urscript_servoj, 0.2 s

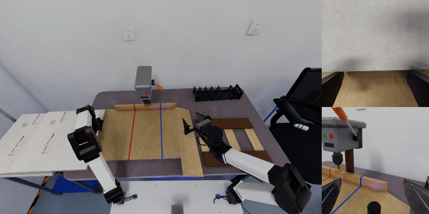R joints 33 71 33 40 6 -2, 350 -93 252, 89 46 2, 46 -89 1, 87. L joints 27 113 94 -68 -6 -64, 339 492 77, -2 11 -99, 100 3 -2, 87. Camera -119 55 863, 67 2 -75, 0 -100 -3
servoj([0.5831, 1.2382, 0.5779, 0.6958, 0.1119, -0.0321]) # right
rq_move(2) # right
servoj([0.4755, 1.9758, 1.6440, -1.1814, -0.0962, -1.1232]) # left
rq_move(2) # left

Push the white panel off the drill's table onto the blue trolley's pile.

servoj([0.5803, 1.2247, 0.5800, 0.7137, 0.1169, -0.0343]) # right
rq_move(1) # right
servoj([0.5678, 2.0390, 1.7386, -1.1614, -0.1809, -1.0431]) # left
rq_move(0) # left
